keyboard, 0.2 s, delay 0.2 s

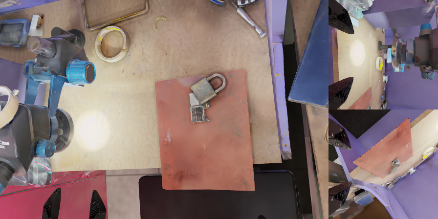R -50 657 -169, -4 42 91, 60 -71 36, 71. L -437 628 -118, 0 18 98, 100 0 0, 92. Camera 701, -33 94 8, 94 33 0

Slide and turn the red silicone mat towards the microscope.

R> a15 f10 s2 i5 q3 l5 x9 L> d2 f13 s3
